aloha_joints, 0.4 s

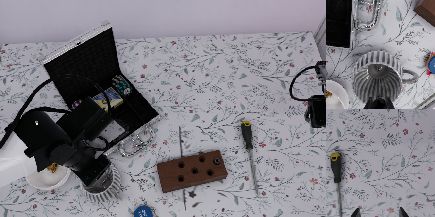R joints 3 89 77 -59 0 3, 344 -378 175, 33 0 -94, 1 -100 0, 44. L joints -45 100 83 -63 1 0, 253 143 136, 13 -14 -98, -70 -71 1, 14. Camera 17 -18 811, 50 1 -87, -3 -100 -2
[-0.791, 1.739, 1.447, -1.097, 0.009, -0.007, 0.15, 0.060, 1.547, 1.346, -1.036, 0.005, 0.048, 0.47]

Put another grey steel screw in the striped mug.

[-0.782, 1.717, 1.430, -1.100, 0.001, -0.003, 0.14, 0.060, 1.547, 1.346, -1.036, 0.005, 0.048, 0.47]
